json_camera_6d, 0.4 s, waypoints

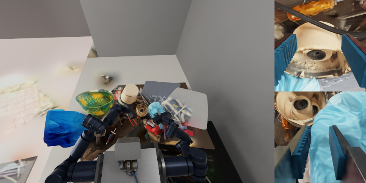R 187 234 1114, -33 -6 94, 89 -37 28, 19. L -35 238 1222, 34 28 90, -53 -74 43, 45. Camera 1249, 0 -62 -79
{"right": {"position": [0.187, 0.234, 1.114], "rotation": [-0.328, -0.928, -0.176, 0.886, -0.366, 0.284], "gripper": 0.019}, "left": {"position": [-0.035, 0.238, 1.222], "rotation": [-0.782, 0.615, 0.101, -0.525, -0.737, 0.425], "gripper": 0.045}}

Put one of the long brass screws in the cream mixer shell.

{"right": {"position": [0.185, 0.235, 1.115], "rotation": [-0.333, -0.927, -0.173, 0.884, -0.370, 0.286], "gripper": 0.018}, "left": {"position": [-0.087, 0.269, 1.225], "rotation": [-0.559, 0.793, -0.242, -0.814, -0.471, 0.339], "gripper": 0.031}}
